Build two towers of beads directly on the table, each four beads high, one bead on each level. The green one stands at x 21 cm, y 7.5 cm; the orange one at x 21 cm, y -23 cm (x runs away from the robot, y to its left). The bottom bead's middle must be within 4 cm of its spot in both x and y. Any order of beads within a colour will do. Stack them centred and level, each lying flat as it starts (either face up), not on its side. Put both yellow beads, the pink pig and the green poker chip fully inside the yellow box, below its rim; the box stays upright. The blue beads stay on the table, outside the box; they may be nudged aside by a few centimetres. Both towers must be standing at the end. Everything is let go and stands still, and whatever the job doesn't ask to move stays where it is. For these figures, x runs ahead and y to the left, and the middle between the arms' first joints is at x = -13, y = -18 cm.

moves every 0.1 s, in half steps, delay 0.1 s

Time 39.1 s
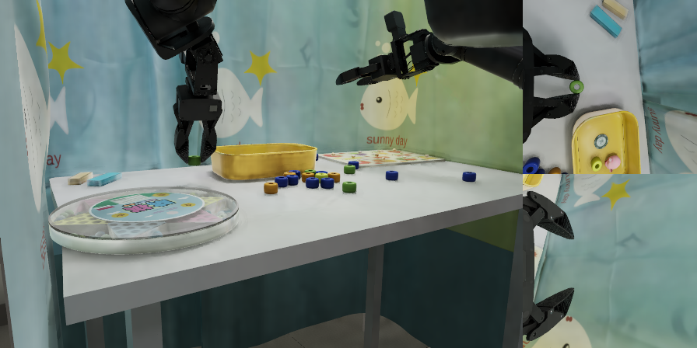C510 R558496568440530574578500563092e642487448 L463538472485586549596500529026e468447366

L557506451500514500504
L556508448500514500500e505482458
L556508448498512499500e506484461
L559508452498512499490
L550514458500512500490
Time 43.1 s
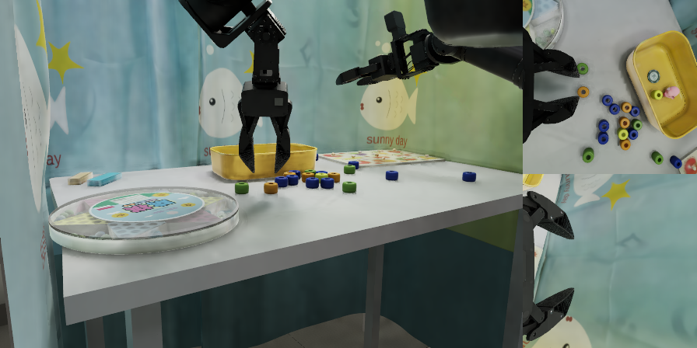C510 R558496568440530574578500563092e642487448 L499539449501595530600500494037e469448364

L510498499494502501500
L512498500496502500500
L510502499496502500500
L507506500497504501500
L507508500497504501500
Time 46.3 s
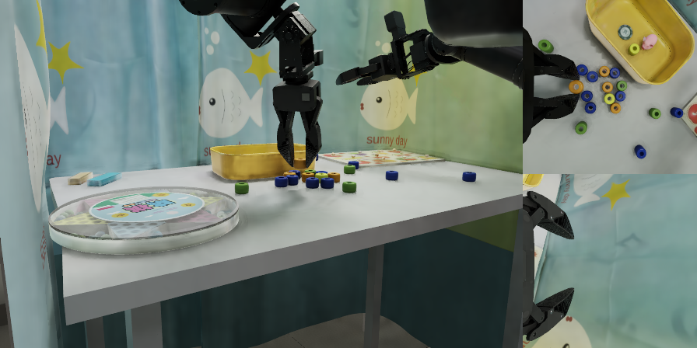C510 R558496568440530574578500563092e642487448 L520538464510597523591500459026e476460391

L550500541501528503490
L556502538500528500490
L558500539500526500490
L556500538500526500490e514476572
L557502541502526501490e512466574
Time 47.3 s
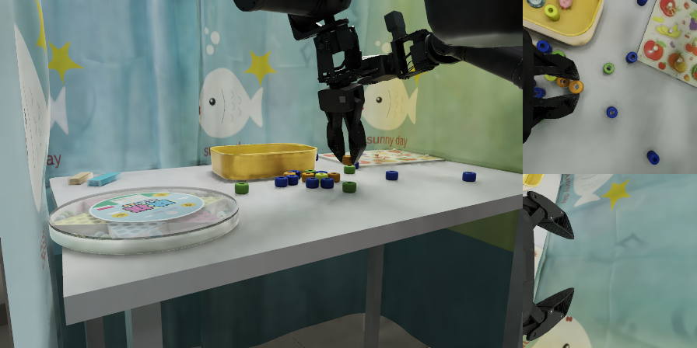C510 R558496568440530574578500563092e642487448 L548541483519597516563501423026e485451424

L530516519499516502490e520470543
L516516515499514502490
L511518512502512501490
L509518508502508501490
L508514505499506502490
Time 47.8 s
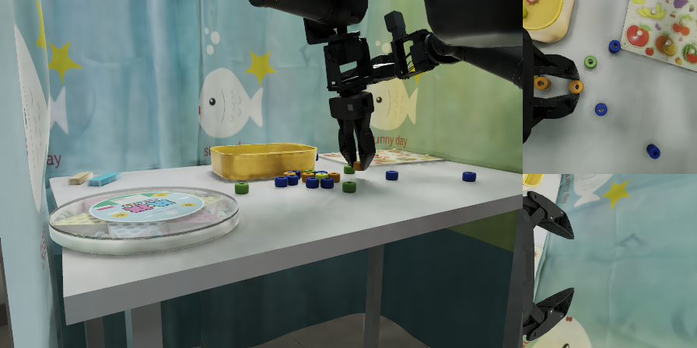C510 R558496568440530574578500563092e642487448 L553545486520597514554501416026e489447431

L506508506
L504506505500504500490
L501510503
L501510503500504500490
L501510503
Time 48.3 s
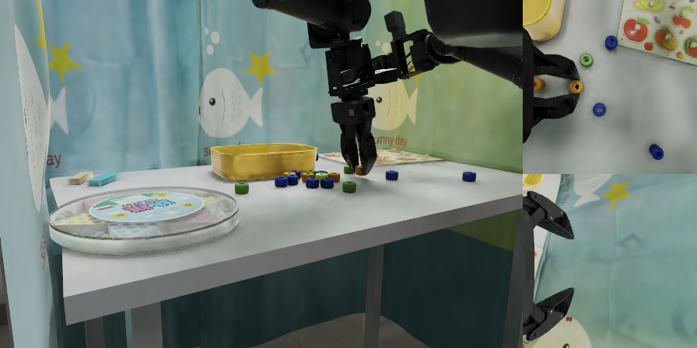C510 R558496568440530574578500563092e642487448 L554547487521597513551500414026e491447433

L501510503
L502506501
hold
hold
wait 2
L500500500500502500514
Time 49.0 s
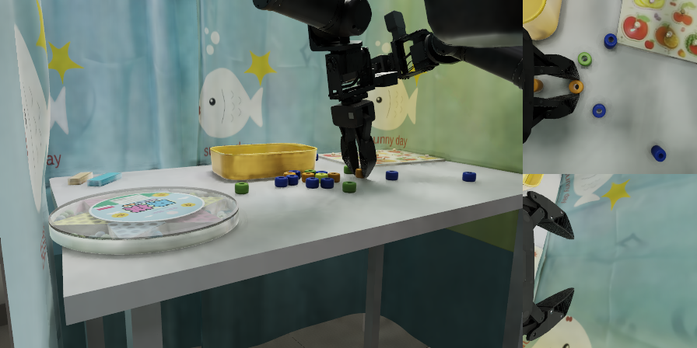C510 R558496568440530574578500563092e642487448 L554548487521597513551501414026e491447433

L500500500500502500512
L499498502500500500509
L501496503
L497480501500504500500
L494466498502508501500
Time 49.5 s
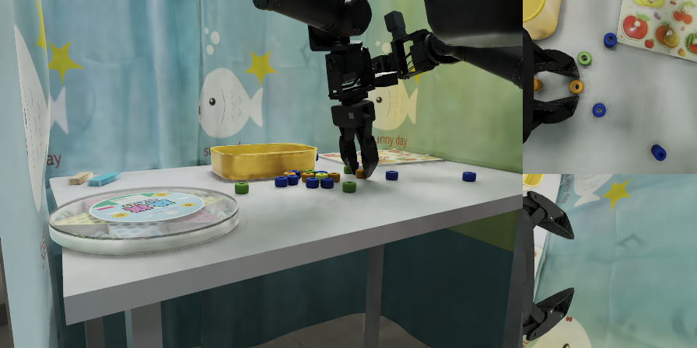C510 R558496568440530574578500563092e642487448 L555547487521597512550500413036e490445433

L484462495502520501500
L477466488500532500500
L464474487502536501500
L457480482501536503500
L453488480498534503500
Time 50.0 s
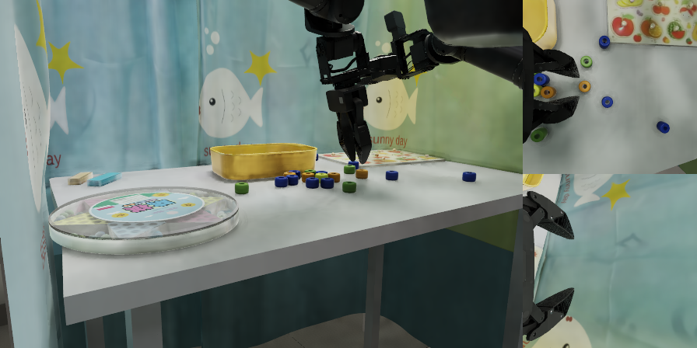C510 R558496568440530574578500563092e642487448 L550539485524597507526501403036e484435433

L453492480499534502500e470464481
L452496479499534502500e470472476
L457500478499530502500
L469500485499520502500
L474502488499516502500
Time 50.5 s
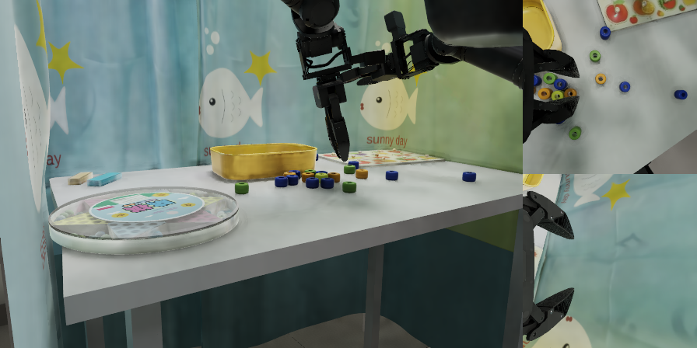C510 R558496568440530574578500563092e642487448 L541538481525597501499501400036e479427430

L478502491499516502500
L475504491499514502500
L479502492500512500500
L483502494500508500500
L484504495499506502500
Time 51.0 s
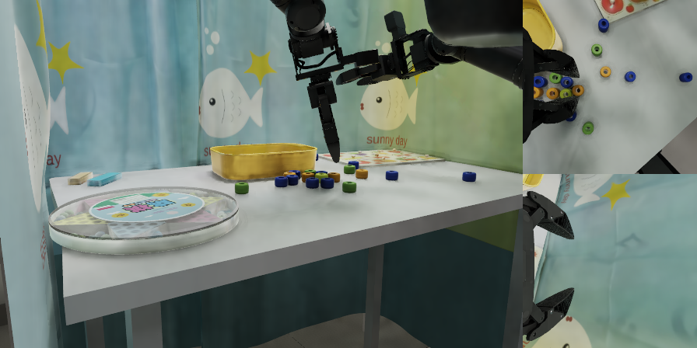C510 R558496568440530574578500563092e642487448 L537538479525597498486501401036e477424428

L486506496499506502500
L489508495
L490508496499504502500
L492504497
L495502497
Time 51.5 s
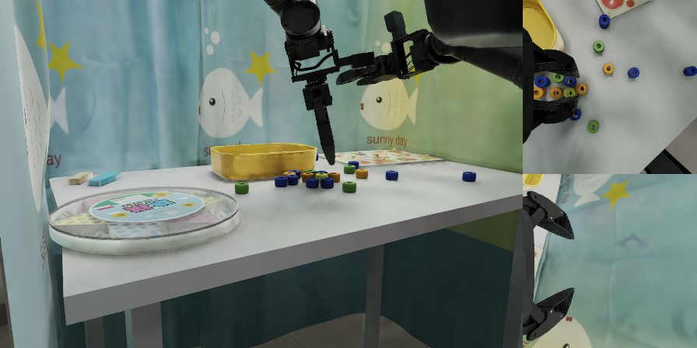C510 R558496568440530574578500563092e642487448 L535540478524597497483501401036e477425428

hold
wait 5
L504512498
L509524494
L510530492
L506530494
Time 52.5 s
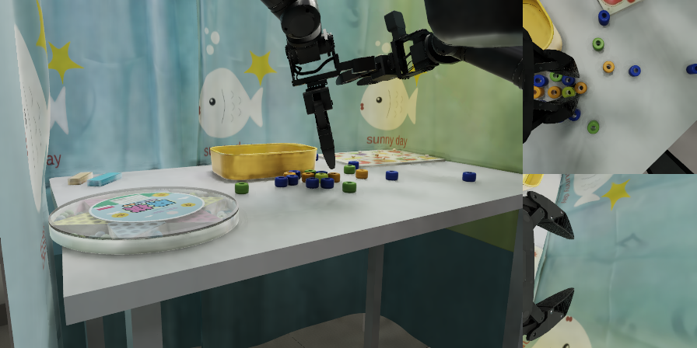C510 R558496568440530574578500563092e642487448 L536543477524597496483500401036e477426429

L501528498
L501528498
L501522498
L501516498
L503508499501500498482
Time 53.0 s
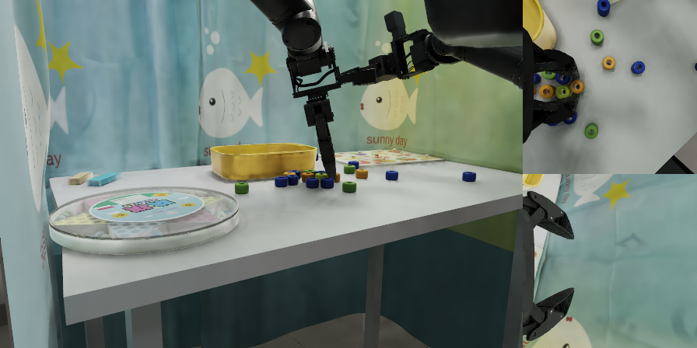C510 R558496568440530574578500563092e642487448 L536548477524597496483500401035e479429429

L502504501501500498482
L500502500500500500486
L498502499500500500493
L502490501500494500493
L503476502500486500493
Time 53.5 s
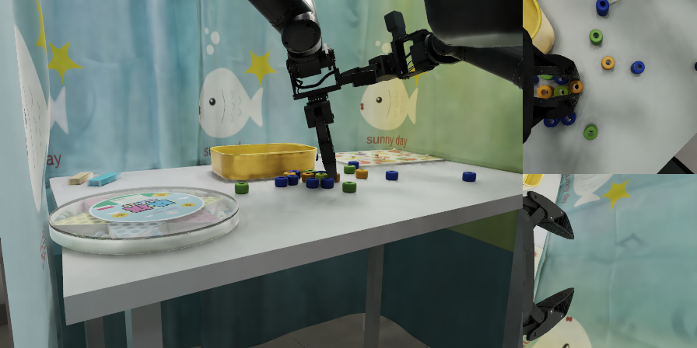C510 R558496568440530574578500563092e642487448 L536548477524597497484500401026e479430429

L512470507500476500490
L519470512502468501490
L526474512501464498490e497524489
L531478510502464497490e500534488
L532482513502464497490
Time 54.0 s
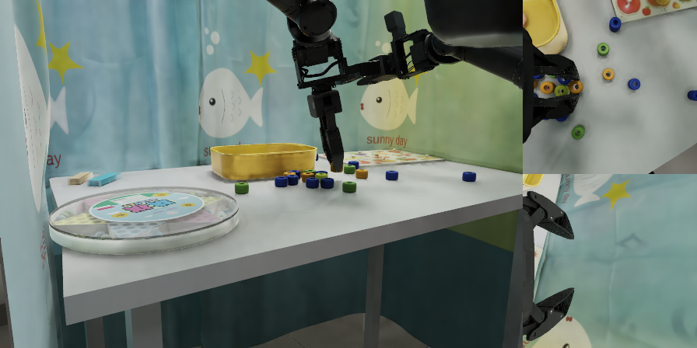C510 R558496568440530574578500563092e642487448 L539542479523597504513501401026e479432428

L534482514499466497490
L533484516499466497490
L533486516501466498490
L522492509501478498490
L522492509499484497490
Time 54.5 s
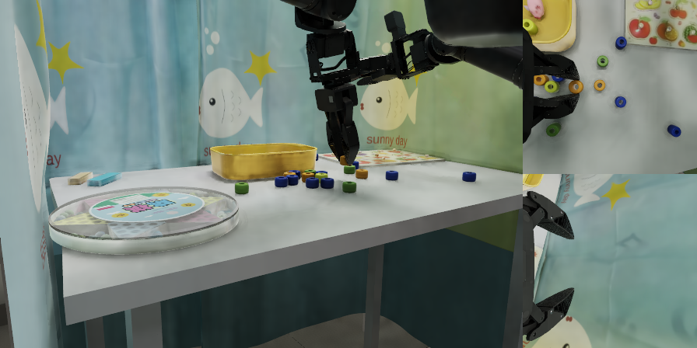C510 R558496568440530574578500563092e642487448 L546539482522597510540501408026e482441427

L515494510501480498490
L520494510501482498490e517534496
L518496505499486497490
L514496504499492497490
L510498504500492500490
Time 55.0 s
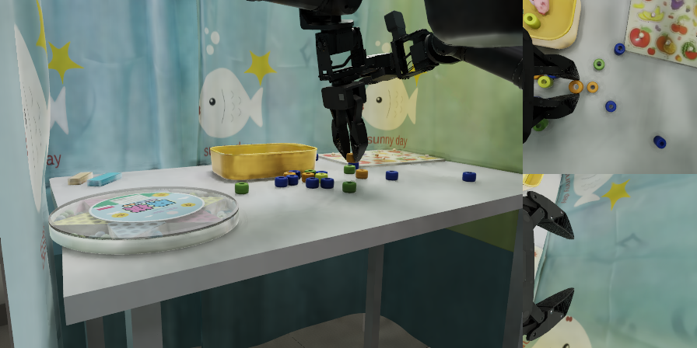C510 R558496568440530574578500563092e642487448 L549538483521597513551501414026e485447427

L508500505500490500490
L516500505499490497490e509502508
L511502505501490498490e505494510
L503500507
hold
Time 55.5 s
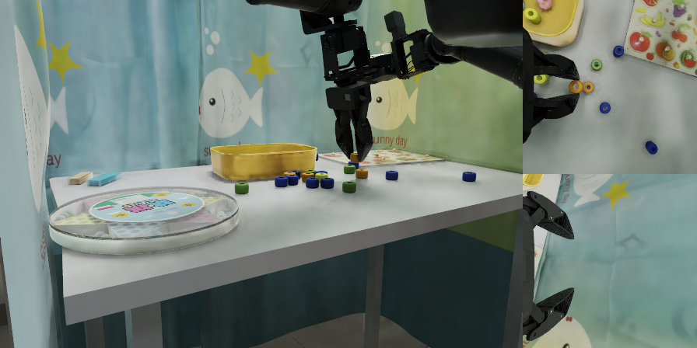C510 R558496568440530574578500563092e642487448 L550539484520597515558501418026e487448429

hold
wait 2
L514504509
L525510516
L525518513
L514526509
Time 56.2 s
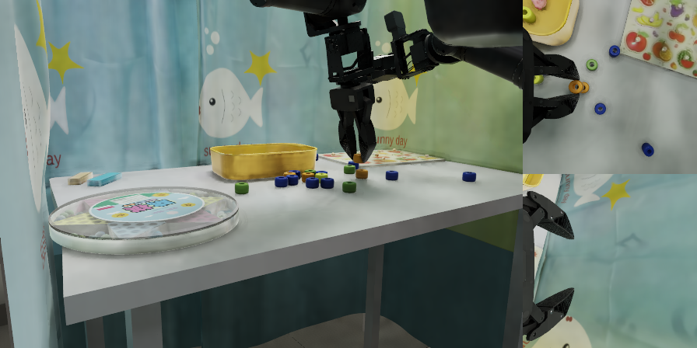C510 R558496568440530574578500563092e642487448 L554540487520597516558502418026e489448430

L504522500e507492511
L504514498e503488511
L496506502
L497504501
L500502500500500500514
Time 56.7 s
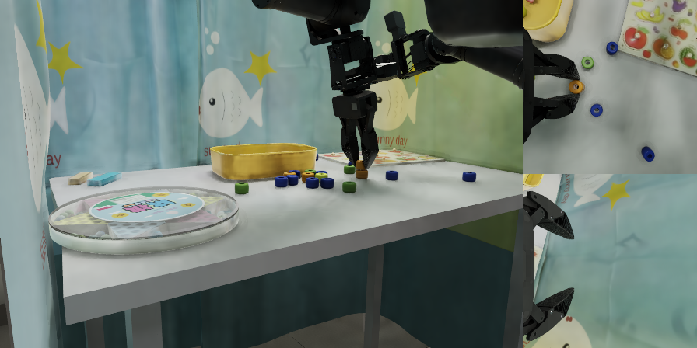C510 R558496568440530574578500563092e642487448 L555543487520597515558501418026e491448432

L500502500500500500512
L500500500500500500509
hold
hold
hold
